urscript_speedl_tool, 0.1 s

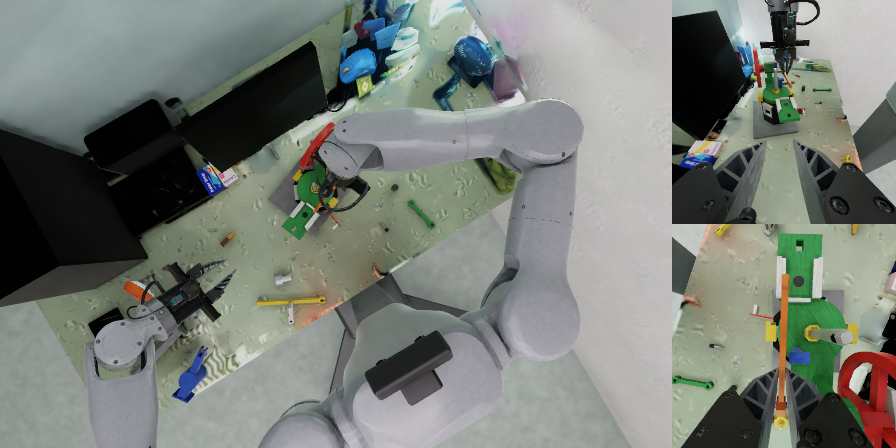R 7 986 140, -10 99 -12, -79 0 62, 5. L -231 907 -55, 61 58 54, 67 0 -75, 27. Camera 1154, 0 100 4, 100 0 0

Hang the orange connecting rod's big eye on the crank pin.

speedl(in_tool([0.001, 0.019, 0.006, 0.00, 0.00, 0.00]), a=5) # right
rq_move(255) # right
speedl(in_tool([0.000, 0.000, 0.000, 0.00, 0.00, 0.00]), a=5) # left
rq_move(173) # left
